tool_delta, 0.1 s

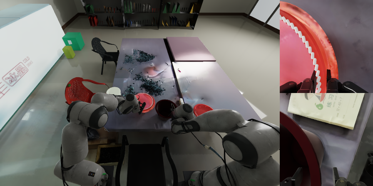R 294 984 540, -9 95 31, 25 32 -91, 55. L -21 1036 672, 16 94 30, -46 34 -82, 20. Camera 1096, 0 76 66, 100 0 0

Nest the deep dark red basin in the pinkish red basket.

R500499498500500500501 L500499501500500500480
